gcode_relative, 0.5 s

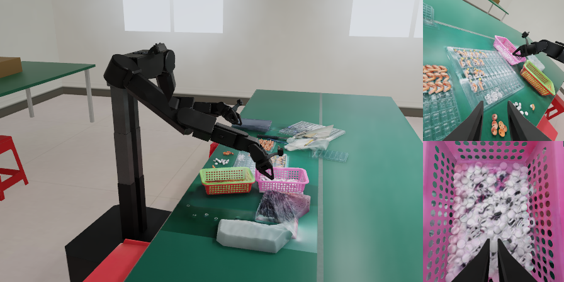R 683 -106 50, 50 12 -86, 25 -97 1, 9. L 404 313 150, 74 -62 -25, -42 -72 55, 29. Camera 989 -1731 815, -32 88 -34, 94 34 0

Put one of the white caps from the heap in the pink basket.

T1 G91 G1 X-0.2 Y-0.4 Z-0.9 A-0.2 B0.0 C0.0 S24.0
T2 G91 G1 X0.0 Y0.0 Z0.0 A0.0 B0.0 C0.0 S29.7
